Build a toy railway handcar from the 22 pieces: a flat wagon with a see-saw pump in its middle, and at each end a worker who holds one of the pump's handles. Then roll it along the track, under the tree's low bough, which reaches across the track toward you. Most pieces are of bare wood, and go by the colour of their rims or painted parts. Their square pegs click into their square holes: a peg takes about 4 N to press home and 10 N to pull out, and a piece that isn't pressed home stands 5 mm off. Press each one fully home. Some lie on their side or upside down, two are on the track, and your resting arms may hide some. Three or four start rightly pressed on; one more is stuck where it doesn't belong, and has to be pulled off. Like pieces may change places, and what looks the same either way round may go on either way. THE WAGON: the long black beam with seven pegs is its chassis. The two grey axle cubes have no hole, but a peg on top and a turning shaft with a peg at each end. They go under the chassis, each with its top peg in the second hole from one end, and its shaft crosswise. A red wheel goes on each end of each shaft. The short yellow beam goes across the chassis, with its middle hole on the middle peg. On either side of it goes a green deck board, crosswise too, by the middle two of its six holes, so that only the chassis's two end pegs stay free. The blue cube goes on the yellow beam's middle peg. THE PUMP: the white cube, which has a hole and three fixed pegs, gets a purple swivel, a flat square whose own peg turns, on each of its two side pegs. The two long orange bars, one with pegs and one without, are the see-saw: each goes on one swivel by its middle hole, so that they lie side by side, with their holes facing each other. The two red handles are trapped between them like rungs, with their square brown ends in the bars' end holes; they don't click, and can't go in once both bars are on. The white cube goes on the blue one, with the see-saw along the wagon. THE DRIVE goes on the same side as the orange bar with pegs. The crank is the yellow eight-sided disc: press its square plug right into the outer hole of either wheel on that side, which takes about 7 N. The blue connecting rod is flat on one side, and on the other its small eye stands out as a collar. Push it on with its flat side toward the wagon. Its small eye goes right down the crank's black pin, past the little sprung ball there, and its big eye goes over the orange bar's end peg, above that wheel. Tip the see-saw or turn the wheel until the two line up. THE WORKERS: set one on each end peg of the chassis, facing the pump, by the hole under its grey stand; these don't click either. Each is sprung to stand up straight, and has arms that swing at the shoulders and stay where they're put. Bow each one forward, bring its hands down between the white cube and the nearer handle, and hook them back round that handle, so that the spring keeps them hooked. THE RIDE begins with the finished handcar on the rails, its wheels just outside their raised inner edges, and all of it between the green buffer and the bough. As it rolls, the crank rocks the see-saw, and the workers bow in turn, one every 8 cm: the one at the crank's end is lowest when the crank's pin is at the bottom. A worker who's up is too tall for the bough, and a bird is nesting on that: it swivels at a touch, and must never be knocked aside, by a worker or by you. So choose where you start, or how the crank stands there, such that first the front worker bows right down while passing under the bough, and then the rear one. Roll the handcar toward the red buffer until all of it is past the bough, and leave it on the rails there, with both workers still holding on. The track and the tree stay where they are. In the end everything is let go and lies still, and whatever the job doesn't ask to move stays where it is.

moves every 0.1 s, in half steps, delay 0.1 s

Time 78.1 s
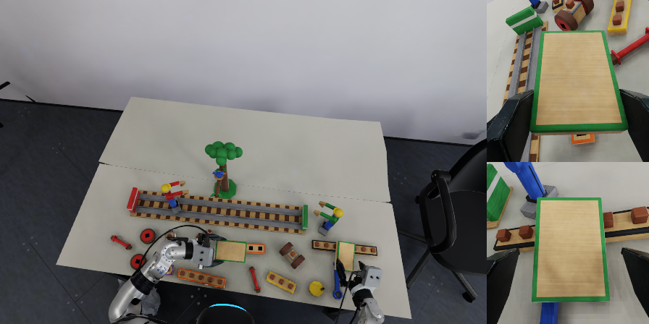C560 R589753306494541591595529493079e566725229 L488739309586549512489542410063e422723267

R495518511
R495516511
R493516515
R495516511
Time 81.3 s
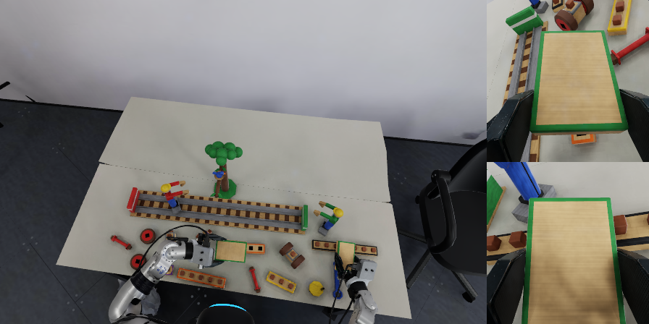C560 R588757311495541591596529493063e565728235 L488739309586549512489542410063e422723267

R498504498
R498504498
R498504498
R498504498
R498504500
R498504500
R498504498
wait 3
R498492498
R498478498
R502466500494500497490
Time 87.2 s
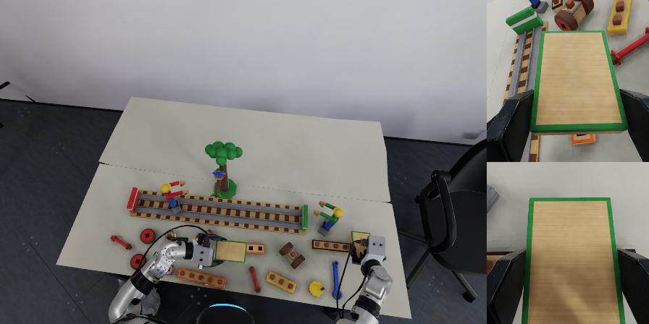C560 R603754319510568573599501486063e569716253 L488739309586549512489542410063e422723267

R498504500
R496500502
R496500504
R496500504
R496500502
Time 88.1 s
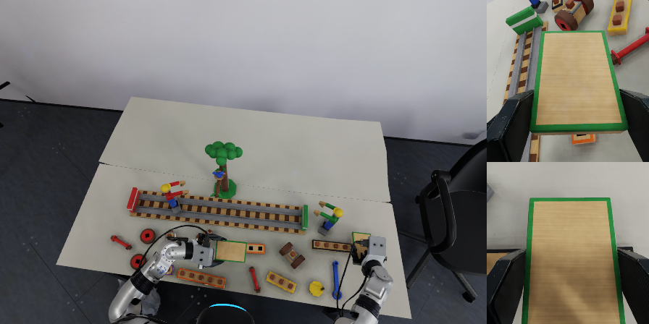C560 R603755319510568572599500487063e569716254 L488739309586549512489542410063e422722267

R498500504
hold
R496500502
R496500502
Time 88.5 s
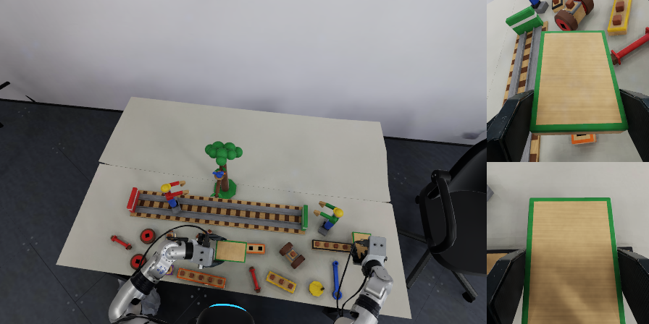C560 R603755319510568572599500486063e569716254 L488739309586549512489542410063e422722267

R494500505
R496500502
R496500502
R496500502
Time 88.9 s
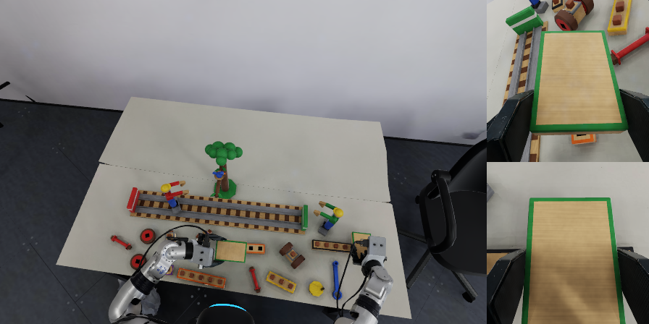C560 R603755319510568572599500487063e569716254 L488739309586549512489542410063e422722267

R496500500
R496502500
R496500502
R498498504
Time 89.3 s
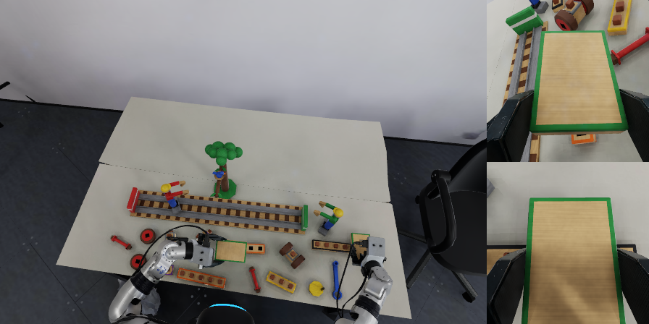C560 R603755318510569572599500487063e569716253 L488739309586549512489542410063e422722267

R496498504
R496498504
R496498504
hold
hold
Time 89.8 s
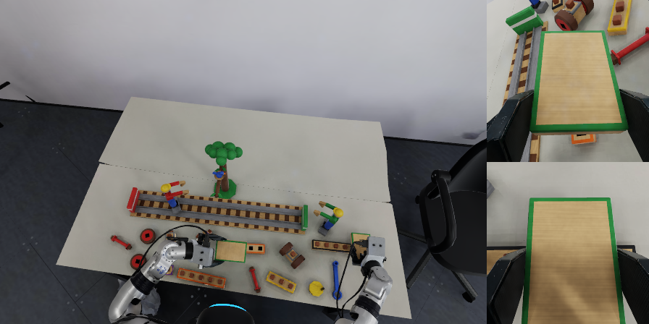C560 R603755318510569572599499487063e569716253 L488739309586549512489542410063e422722267

hold
hold
R498502502
hold
hold
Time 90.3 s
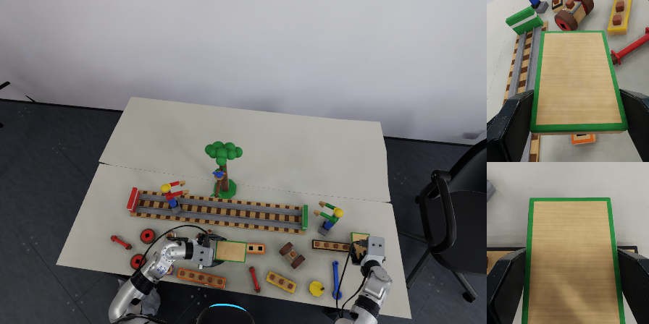C560 R602756319509569572599500487063e569716253 L488739309586549512489542410063e422722267

hold
hold
R500500502
R500504502498500498490
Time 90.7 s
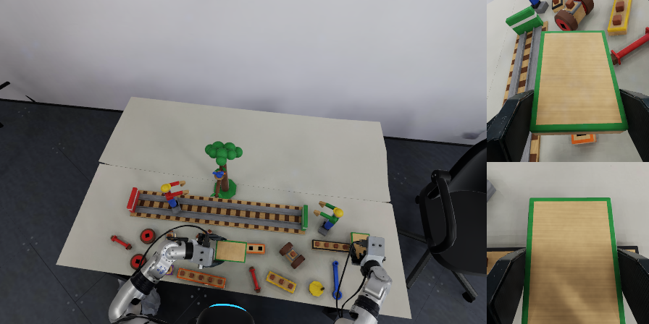C560 R602755319509568573599500487063e569716253 L488739309586549512489542410063e422722267

R500508500
R502510498
R504510498
R504512498
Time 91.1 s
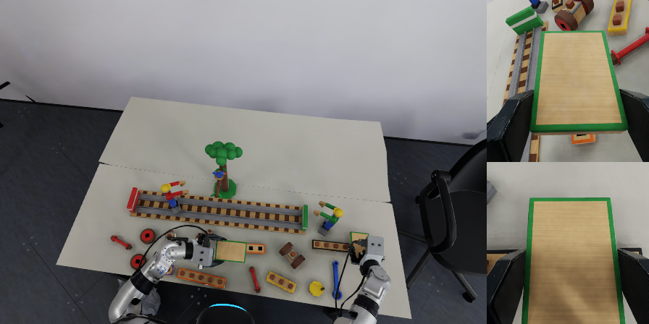C560 R602756319509568573599501487063e569717254 L488739309586549512489542410063e422722267

R502510498
R500508496
R499508494
R499510494
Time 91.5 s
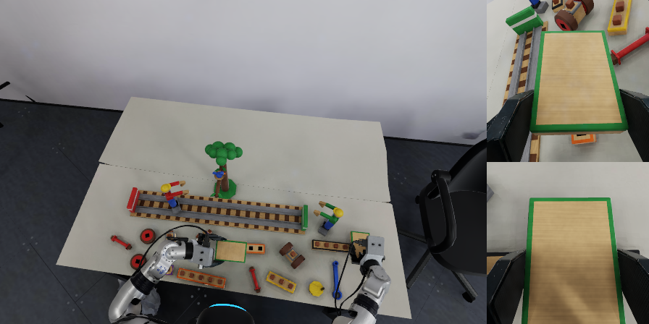C560 R602756320509567573599500487063e569717254 L488739309586549512489542410063e422722267

R499508494
R499508494
R499508494
R499508494
R499508494
R499508494
R499508494
R501508494
R501508494
R501508494
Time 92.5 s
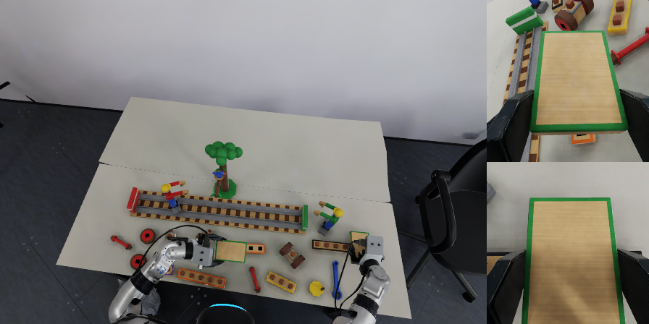C560 R602756320509567573599500488063e569717254 L488739309586549512489542410063e422722267

R501498494
R501488494
R503488492
R507488489
R506490495
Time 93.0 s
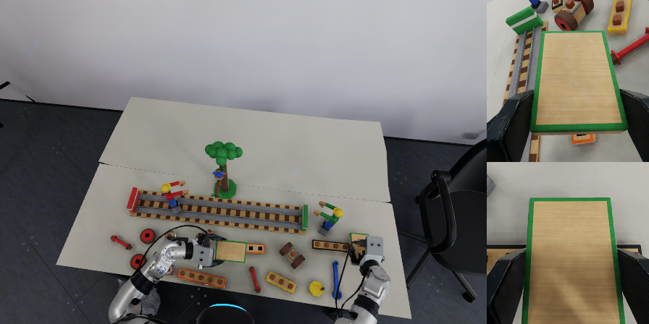C560 R602756318509570571599499488063e569716253 L488739309586549512489542410063e422722267

R504492500
R502496504
R502498504
R504500504
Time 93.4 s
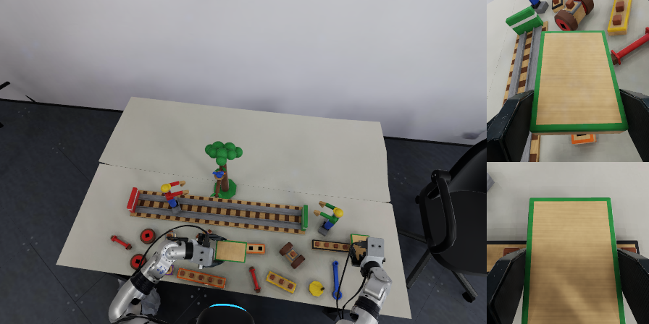C560 R603756318510570571599499488063e569716253 L488739309586549512489542410063e422722267

R502502502
R502506502
R500508502
R500508500
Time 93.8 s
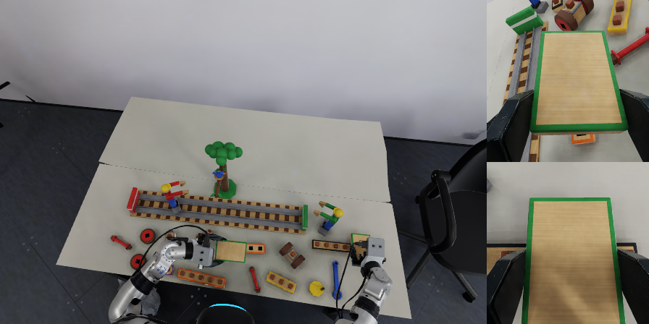C560 R603756318510568573599500487063e569717253 L488739309586549512489542410063e422722267

R500508498
R500508496
R500508496
hold
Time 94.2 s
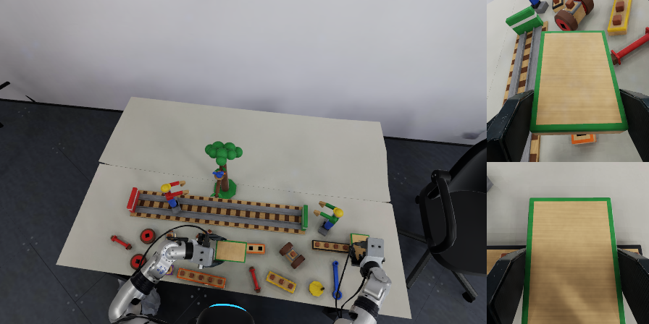C560 R603757318509569572599500487063e569717253 L488739309586549512489542410063e422722267

hold
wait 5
R500516496496502500490
R497530490494502503490
R497532488492502503490
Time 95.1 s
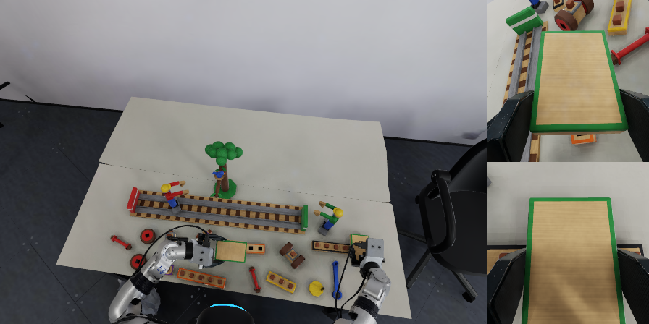C560 R603758318510568573599500487063e569717253 L488739309586549512489542410063e422722267

R494540480488502505490
R494548476484502506490
R492550475484502506490
R491550473482502506490
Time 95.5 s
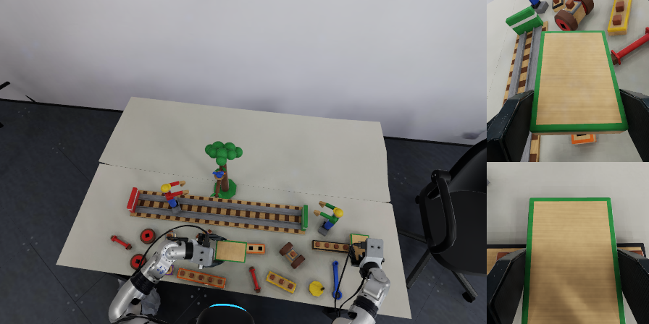C560 R603759318510568573599500487063e569718254 L488739309586549512489542410063e422722267

R491550471482504506490
R491556467481504508490
R489560467479504508490
R488564463477504508490
R488566463477504508490
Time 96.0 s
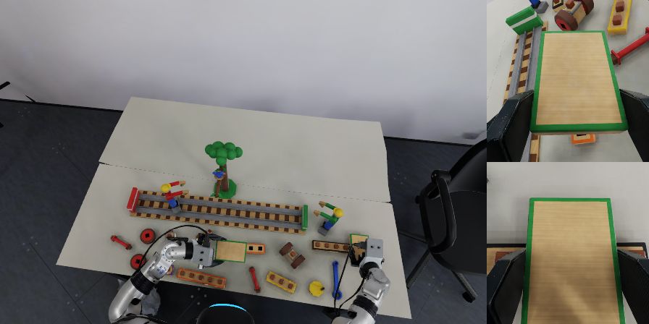C560 R603759318509568573599500488063e568718254 L488739309586549512489542410063e422722267

R486564463479504508490
R488564463479504508490
R489562465479504508490
R488562463479504508490
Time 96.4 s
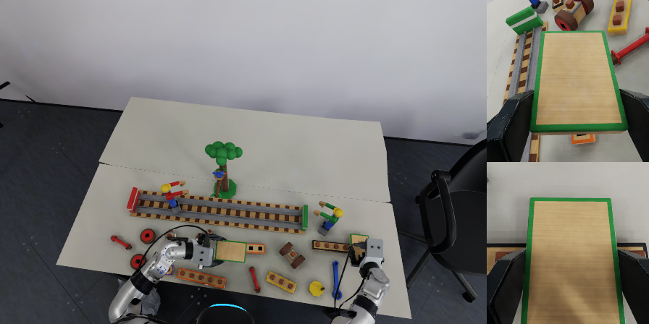C560 R603759318509568573599500488063e568718254 L488739309586549512489542410063e422722267

R488562463479506508490
R486562463479506508490
R486564463477506508490
R486562463477504508490
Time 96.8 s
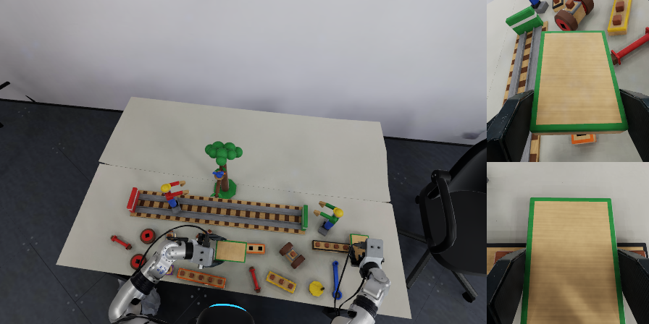C560 R603759318509568573599499488063e568718254 L488739309586549512489542410063e422722267

R486562463477504508490
R487562465479504508490
R486562463479504508490
R486562463479504508490
R487562465479504508490
R487562465479504508490
R486562463477504508490
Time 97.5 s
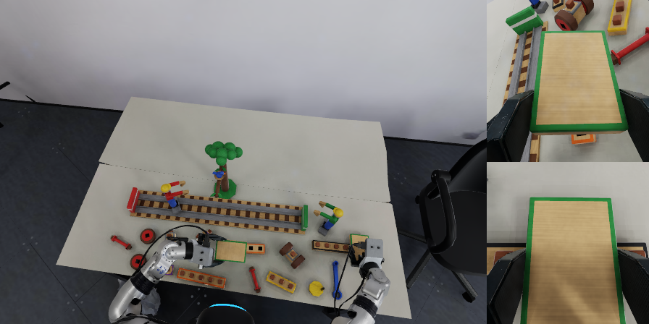C560 R603759318509568573599499488063e568718255 L488739309586549512489542410063e422722267

R500500500500500500490
hold
R500506496
R499510494
R500512496
R500512500
R500512500
R498512496
R495512494
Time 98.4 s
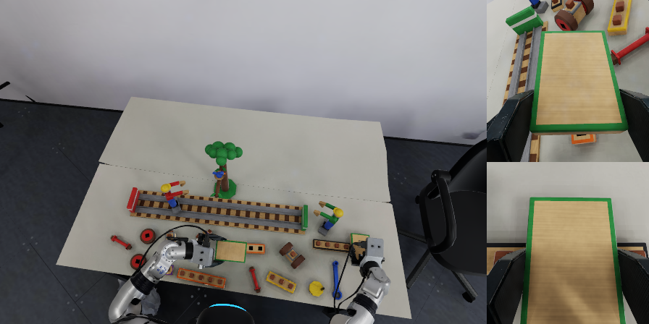C560 R603759319510568573599499487063e568718256 L488739309586549512489542410063e422722267

R495512494
R495512494496500502514
R495512494496500502507
R496512496496500502505
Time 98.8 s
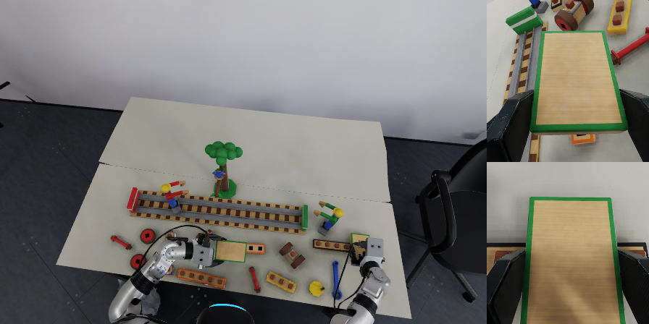C560 R603759319510568573599499487065e568718256 L488739309586549512489542410063e422722267

R496510496
R496510496
R494508497
R494510497
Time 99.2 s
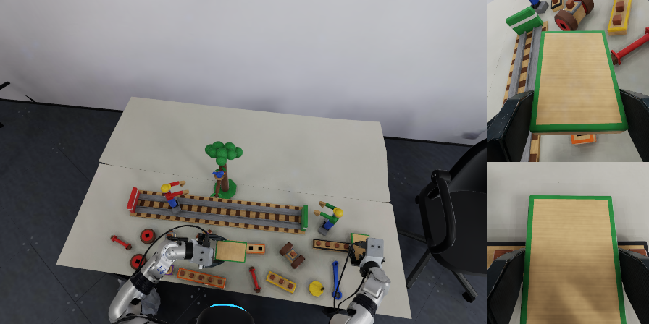C560 R604760319510568572599499487066e568718256 L488739309586549512489542410063e422722267

R494508497
R492498483
R491486471
R491474465
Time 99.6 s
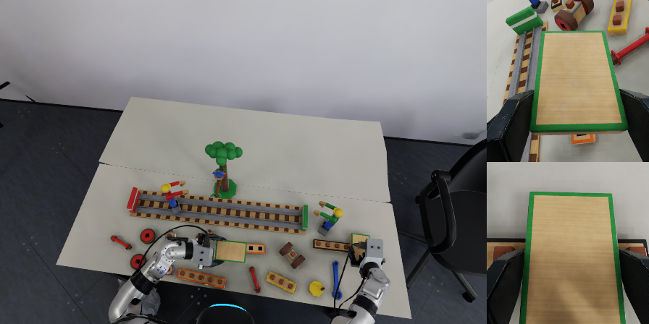C560 R603760315511570570599498487068e569717252 L488739309586549512489542410063e422722267

R489460471
R491462491506498503500
R492470505506498501500
R497484508
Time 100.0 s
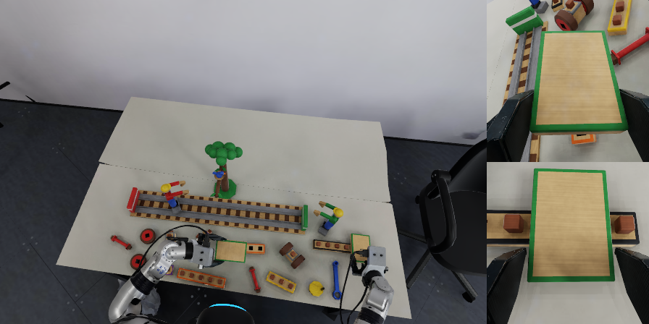C560 R602757311510571570599499487068e571716245 L488739309586549512489542410063e422722267

R498488504
R502490502
R502492502
R502492502
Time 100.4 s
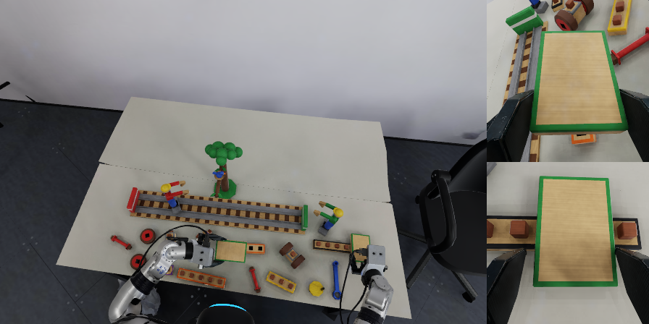C560 R602756311509570570599499488068e571716245 L488739309586549512489542410063e422722267

R502492502
R502492502
R502492502
R502492502
R502492502
R502492502
R502492502
R502494502
R500494502
hold
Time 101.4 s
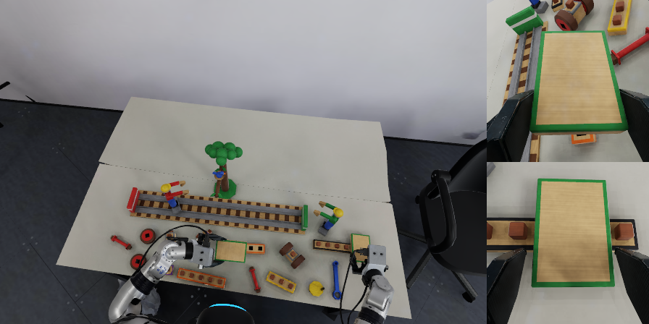C560 R602755312510570571599499487068e571716245 L488739309586549512489542410063e422722267

hold
hold
hold
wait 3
R494500499506486497514 L500498500513494505490
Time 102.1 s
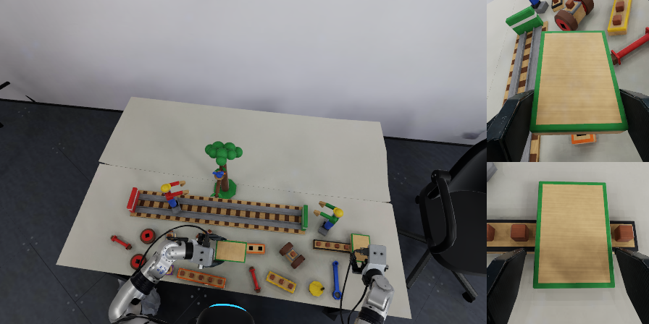C560 R602755312510570571599499487068e571716245 L488739309586549512489542410063e422722267

R488498499511472493514 L502498500525486508490
R474492499515460489508 L504496500535480511490
R459492496515458487500 L504492500539480510490
R441490496515456487500 L502492502527486507490
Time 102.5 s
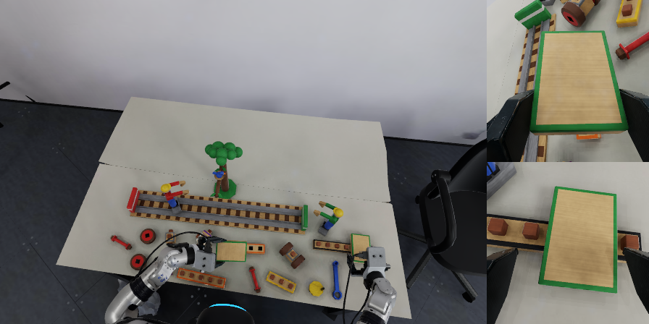C560 R599754311499565576600496505081e571716242 L488739309582550528495555417063e420722264

R430480501519456486500 L500494502515494505490
R420474502519456488500 L500496504506498501490
R414472502519456488500
R438476504513470493500
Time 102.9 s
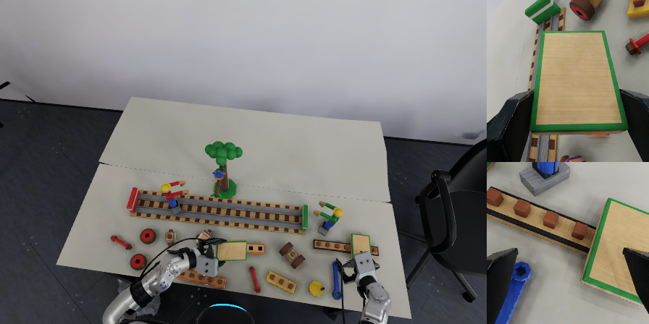C560 R588752310485559579596489526081e571716237 L488738309581549533496560420063e420722263

R440476502513472491500
R434478498513470491500
R441480498513474491500
R438478500513472491500
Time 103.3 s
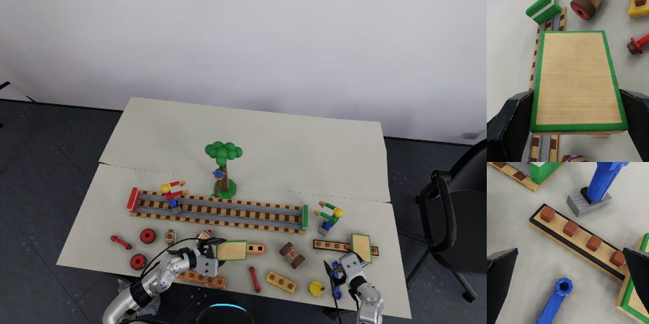C560 R577749309473554579589483542081e571715233 L488738309580549533496560420063e420722263

R431478497513470491500
R437480496513472491500
R433480496513472491500
R429480495513472491500
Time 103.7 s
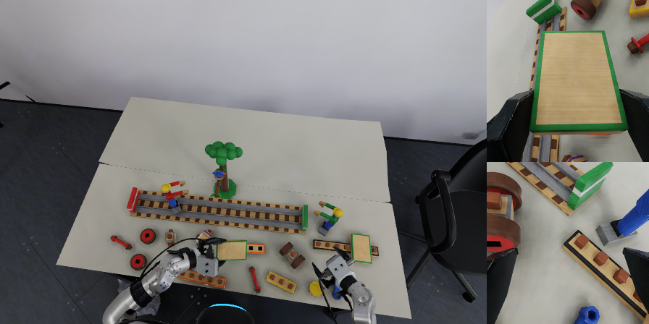C560 R565745309461550577579475556081e571715231 L488738309580549533496561421063e420722263

R435482494511474491500
R431482495513474491500
R427480495513472491500
R433484492511474493500
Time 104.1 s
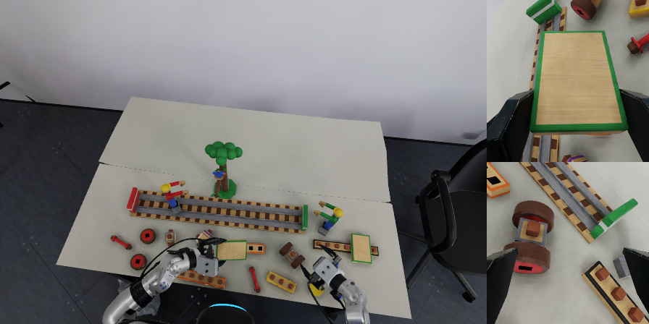C560 R554742308452547574569468565081e571714231 L488738309580549533496561421063e420722263

R431488491509472493500
R425486493511470493500
R429488493511472493500
R429490491511472491500
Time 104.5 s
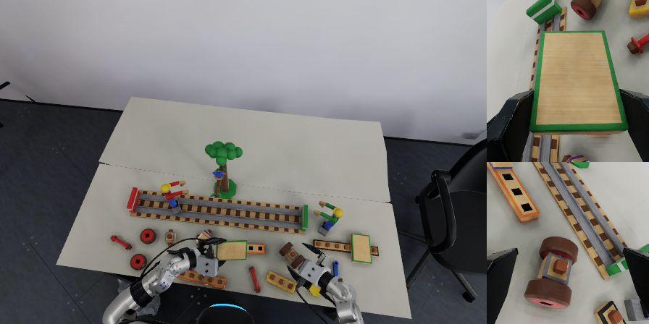C560 R540739307441545567554459574081e571714233 L488738309580549533496561421063e420722263

R425490491511470491500
R431490493509474491500
R431496491507474493500
R425496491507472491500
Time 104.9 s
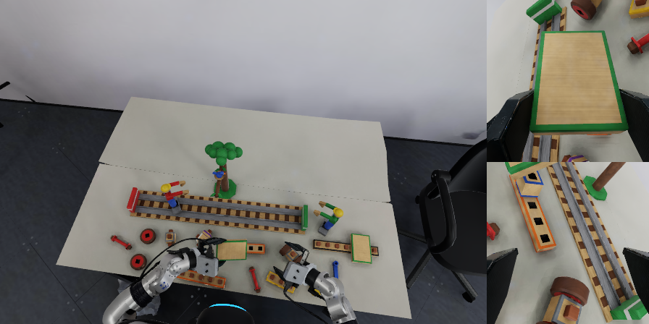C560 R529736306433543561540452578081e572714236 L488738309580549533496561421063e420722263

R431496493507474493500
R429500491507474493500
R429504491505474493500
R429502493507474493500
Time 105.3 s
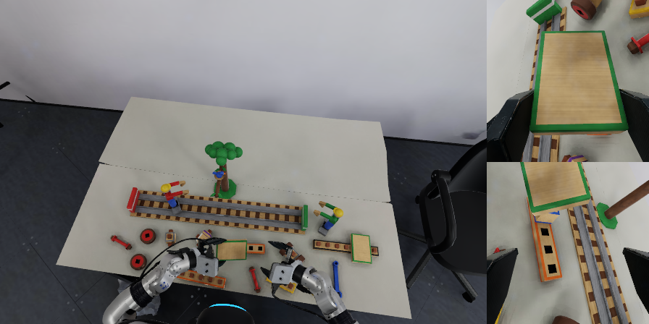C560 R515733306425543551523445580081e571716243 L488738309580549533496561421063e420722263

R457508492502484496500
R465512495502486496500
R466510499502486496500
R462506502504486498500
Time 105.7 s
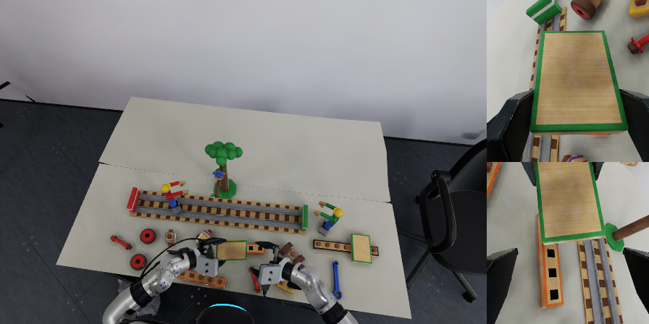C560 R509733305422544545514442580081e570718248 L488738309580549533496561421063e420722263

R470512501502490496500
R474510501502492498500
R476508502502492498500
R478506502502492498500
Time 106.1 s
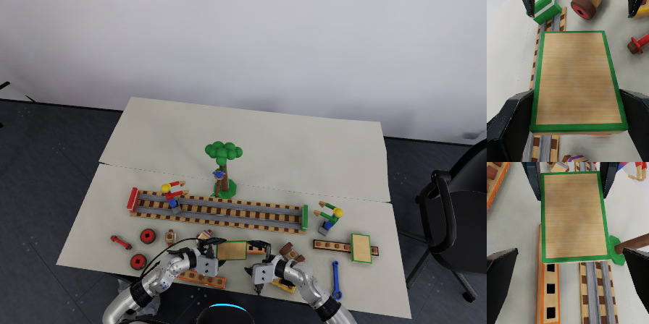C560 R504734305420544541508441580081e568720253 L488738309580549533496561421063e420722263

R480504502502492498500
R480504502502492498500
R482504502
R488504499
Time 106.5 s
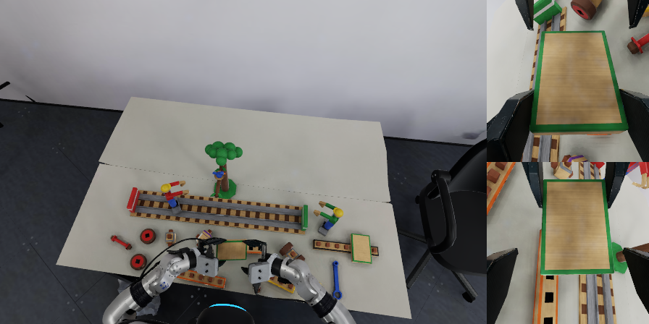C560 R501734306419545538504440580081e567721255 L488738309580549533496561421063e420722263

R492502499
R494500499
R494500499
R494500499
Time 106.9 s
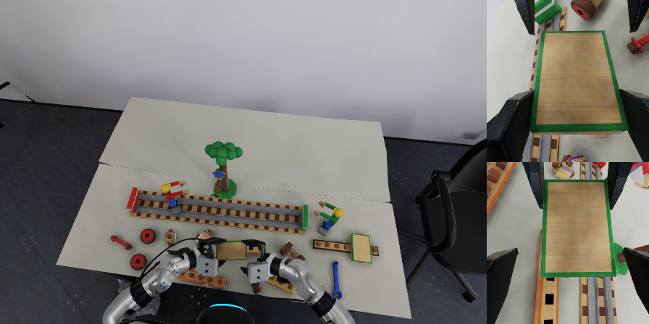C560 R501735306419545538504440580081e566721255 L488738309580549533496561421063e420722263

R494500499
R494500499
R494500499
R494500499
R494500499
R494500499
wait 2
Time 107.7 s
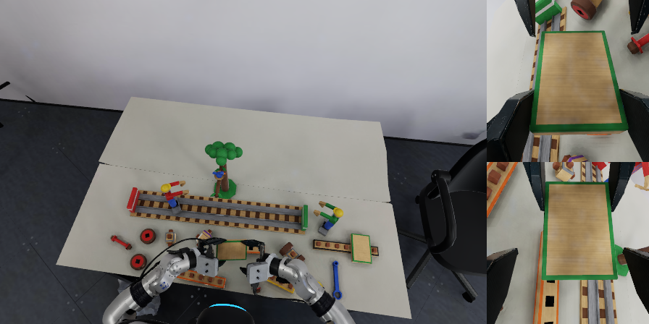C560 R500735306419545538504440580081e566722256 L488738309580549533496561421063e420722263

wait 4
R487500509500498504500
R477502516
R474504521501498506500
R487508513
